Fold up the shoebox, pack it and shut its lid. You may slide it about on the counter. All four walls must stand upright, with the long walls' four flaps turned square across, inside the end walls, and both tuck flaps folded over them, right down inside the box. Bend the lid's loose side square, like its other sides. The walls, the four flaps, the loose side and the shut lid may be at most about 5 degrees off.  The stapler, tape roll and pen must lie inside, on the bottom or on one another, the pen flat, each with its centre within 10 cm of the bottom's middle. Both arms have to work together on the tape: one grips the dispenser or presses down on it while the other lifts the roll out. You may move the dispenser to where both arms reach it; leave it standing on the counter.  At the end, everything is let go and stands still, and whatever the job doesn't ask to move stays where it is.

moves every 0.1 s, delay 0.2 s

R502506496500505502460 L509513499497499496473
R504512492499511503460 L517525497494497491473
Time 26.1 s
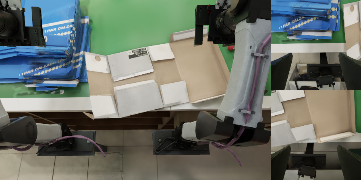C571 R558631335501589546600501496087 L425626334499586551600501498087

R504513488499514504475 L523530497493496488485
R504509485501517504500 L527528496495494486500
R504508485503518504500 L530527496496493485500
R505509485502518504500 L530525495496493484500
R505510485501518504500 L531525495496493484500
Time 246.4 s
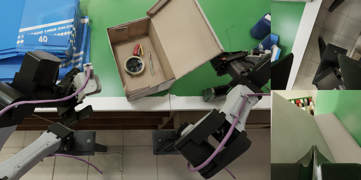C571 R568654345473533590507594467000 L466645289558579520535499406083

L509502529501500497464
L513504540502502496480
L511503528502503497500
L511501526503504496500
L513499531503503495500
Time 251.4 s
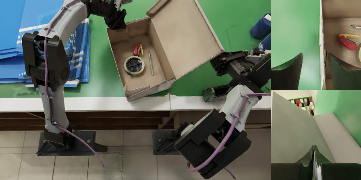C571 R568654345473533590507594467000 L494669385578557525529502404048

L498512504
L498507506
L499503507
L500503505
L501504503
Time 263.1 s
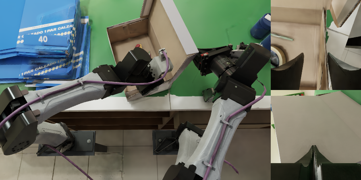C571 R547638338471542586511591459000 L523672316574563525535497406044

L489484495503499499500
L489491496
L492497497
L494500498
L495501502
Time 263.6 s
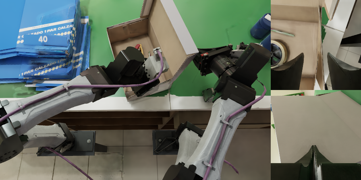C571 R547638338471542586511591459000 L519665313575561526535498406044

L495500504
L494500506
L495500507
L496500507
L497500507
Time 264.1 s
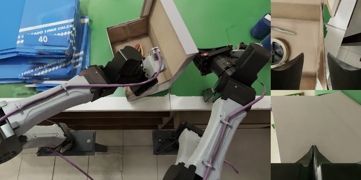C571 R547638338471542586511591459000 L518665314575561527535498406044

L497500508
L498500508
L499500506
L501500504
L501500503
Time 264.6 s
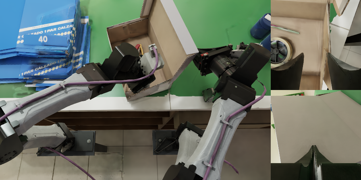C571 R547638338471542586511591459000 L516665317575561527535498406044

L501500503
L502494501
L503489498
L505478499
L507468502503498498500
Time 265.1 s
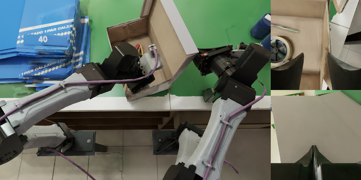C571 R547638338471542586511591459000 L515666316574562526535498406044

L507472503503498497500
L506479503503498497500
L504486501502498498500
L504486501502498498500
L505486502503498498500
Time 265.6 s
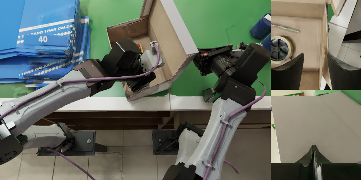C571 R547638338471542586511591459000 L516662316573563526535498406044

L505485502503498497500
L504488502502498498500
L502492501
L501494501
L500498500
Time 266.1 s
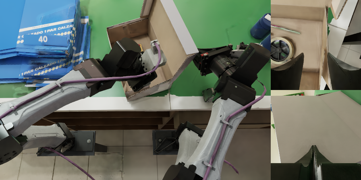C571 R547638338471542586511591459000 L517659316573562528536499407044

hold
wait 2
L510505496
L521510494
L526516494
L525524497
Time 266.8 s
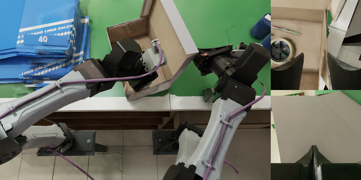C571 R547638338471542586511591459000 L518658315574561528536499407044

L516532500498498502500
L510534502498498502500
L501541502498499504500
L495552500496499506500
L492547502496500507500
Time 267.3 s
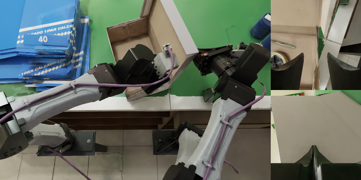C571 R547638338471542586511591459000 L528660315578556529535500406044

L490536505496500507500
L491527508497500505500
L490523511498500505500
L491523511498501505500
L492522511498502504500
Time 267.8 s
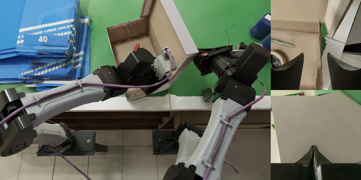C571 R547638338471542586511591459000 L527667316576558530537499407044

L494520507498502504500
L496517504498502503500
L497517502499502503500
L497517502499502503500
L499514495499502504500
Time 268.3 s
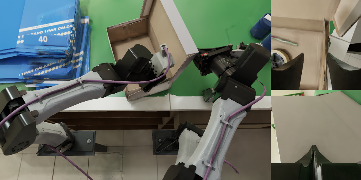C571 R547638338471542586511591459000 L526668319575559530537499407044

L500512489499502503500
L499502487498502503500
L498493486498501503500
L496479488
L499459496
L499449500503499496500
L498449500503499496500
L499467500502499497500
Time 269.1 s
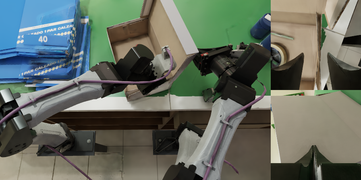C571 R547638338471542586511591459000 L524664315572564526536498407043

L500482501
L499494501
L499497500
L499497500
L499497500
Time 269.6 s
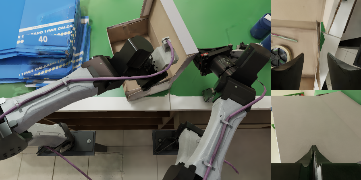C571 R547638338471542586511591459000 L524654315574561527536499407043

L499496500
L500496500
L500496500
L500497500
hold
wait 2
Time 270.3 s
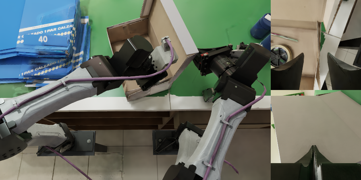C571 R547638338471542586511591459000 L524653315574561528536499407043

hold
L487499494500500500540
L473497488500500500540
L461497483500500501522
L469506486
L469512488498501504500
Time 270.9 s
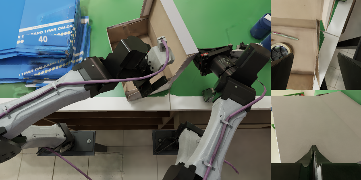C571 R547638338471542586511591459000 L520649312575559529537499407083

L465517486497502505500
L458516482497502505500
L471511487499503503500
L472511487499503502500
L468515485498503504500
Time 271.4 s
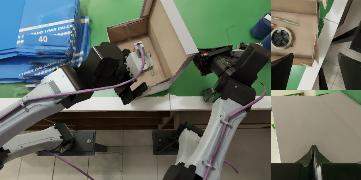C571 R547638338471542586511591459000 L506646307575559531538499408083

L460515481497503505500
L473512486498504503500
L474511487499504502500
L470515485497504504500
L463514481497504504500
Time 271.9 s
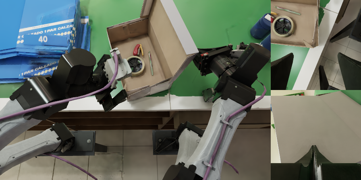C571 R547638338471542586511591459000 L493644301575558532539500408083

L476511487498504503500
R493500497 L477511486499505502500
R486499495499500500500 L472512484497505503500
R481499492 L466510483498505503500
R487502494498502501500 L480505487500507501500
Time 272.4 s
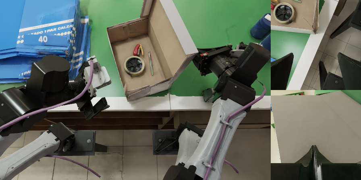C571 R546638337471542586512591460000 L479643295573560532541500409083

R483505494495503501500 L487499490502509499500
R474509492492502501500 L486497490501508498500
R468511490492501500500 L491497493502507498500
R470512491493503499500 L502495498505510497500
R473517493492505499500 L507496499503509497500
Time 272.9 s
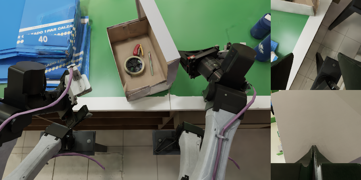C571 R534637333466544583516590459000 L466645290570564532544497410083

R475524494490506499500 L505499499501506498500
R479533495488509498500 L504500499500504498500
R481538496487510497500 L503501500499503499500
R485542498487511496500 L503501500499502499500
R488544500487512496500 L502502500
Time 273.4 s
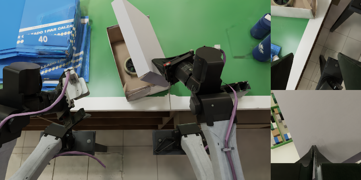C571 R516640327461550577522586455000 L467644289573561530538501407083

R491545501488512495500 L501502500
R493546502489511495500 L501503501
R497545503490510495500 L500503501
R499542503492509496500 L500502501
R503531503494508496500 L500502500
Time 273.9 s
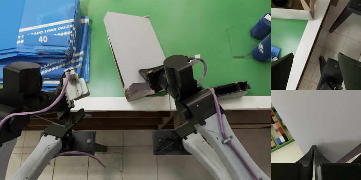C571 R507652324465561571524579444000 L467644289574560529536500407083

R504530502494507496500
R504529502495506496500
R503528500495505496500
R504528500495504496500
R505524501496504497500
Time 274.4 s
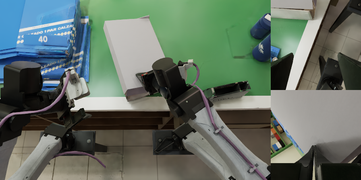C571 R505662324470567567524574437000 L467644289574561529536500407083

R505524500496504497500
R505523500496504497500 L499502501
R505523500497504497500 L499502501
R505523499497503497500
R506524499496503496500
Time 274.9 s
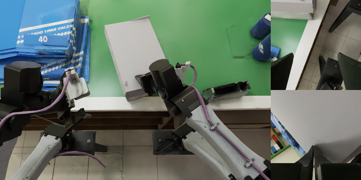C571 R504666324471569566524572435000 L467644289574561529536500407083

R506521499496503496500
R506518499497503497500
R506515499498503498500
R506514499498503498500
R506513499498503498500
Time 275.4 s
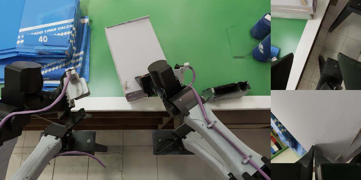C571 R504669324471571565525571434000 L467644289574561528536500407083

R506513499498503498500
R505510500499503498500
R504506501500503498500
R503503501
R501502500
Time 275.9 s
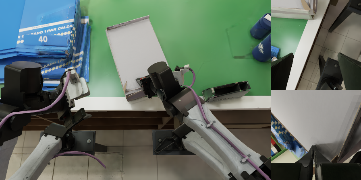C571 R505672324473572564525569432000 L467644289574561529536500407083

hold
hold
hold
hold
R500486499
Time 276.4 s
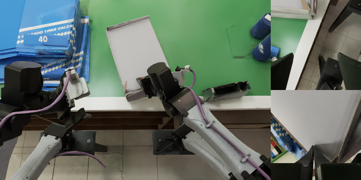C571 R506672324475572565524570432000 L467644289574561529536500407083

R500471499
R506458500
R510447504504499503500
R520448503505498504540
R526454500505497503540
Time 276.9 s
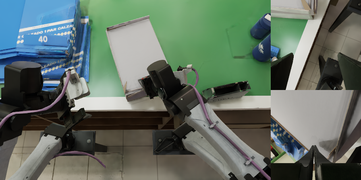C571 R508668322478576561526565429000 L467644289574561529536500407083

R525460497505494503540
R520465496505492503540
R516469495505491503539
R511471495506491502520
R507472496506491502500
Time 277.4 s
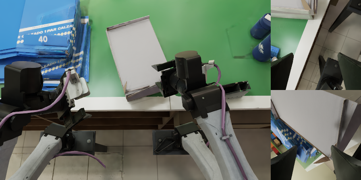C571 R522658323482576562521565427072 L467644289574561529536500407083

R505474497506491502500
R504475498506492502500
R502477498506493502500
R501478499506494501500
R500479499506494501500
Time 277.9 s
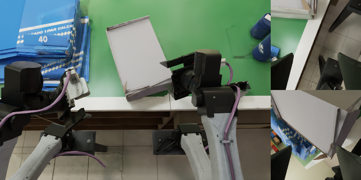C571 R529655322479576562522565428083 L467644289574561529536500407083

R501479500506495501500
R503479500505495501500
R501480500505496501500
R499480501506496501500
R497482501506496501500
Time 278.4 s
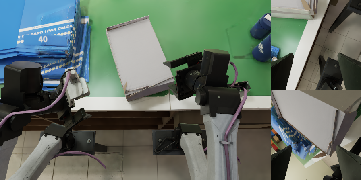C571 R531653321478575562523566428083 L467644289574561529536500407083

R497483501505496501500
R497483501505497501500
R497483501505497501500
R497486501504498501500
R498492500
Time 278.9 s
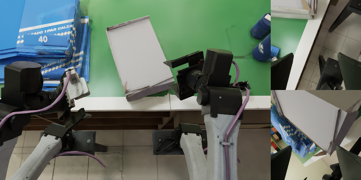C571 R531651321477574563525567430083 L467644289574561529536500407083

R499497500
hold
hold
hold
hold
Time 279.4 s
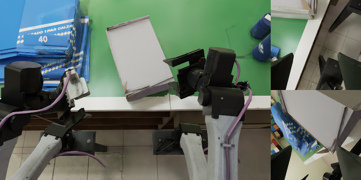C571 R530649321475572565525569433083 L467644289574561529536500407083

hold
hold
hold
hold
hold
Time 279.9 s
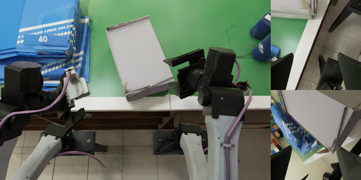C571 R530649321475572565525569433083 L467644289574561529536500407083

hold
hold
hold
hold
hold
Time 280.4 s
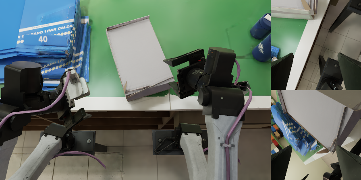C571 R530649321475572565525569433083 L467644289574561529536500407083

done
